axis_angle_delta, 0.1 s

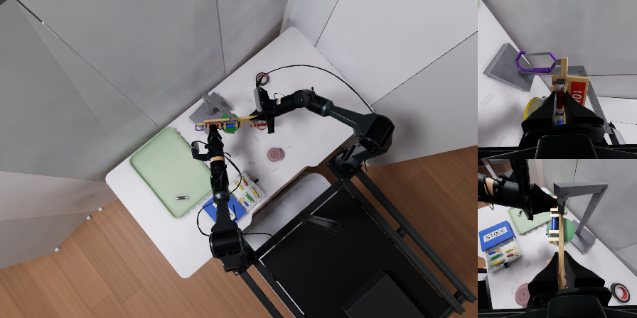R 378 -97 233, 39 63 -67, 85 -53 0, 8. L 449 47 215, 82 -51 -26, 17 -21 96, 13. Camera 179 144 1284, 10 -9 -99, -65 -76 0

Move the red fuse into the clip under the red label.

right position: 0.1 0.0 0.1; rotation: -0.29 -0.92 0.28 0.6; gripper: 0.0
left position: -2.0 0.9 0.2; rotation: 0.91 0.38 -0.18 1.0; gripper: 2.8
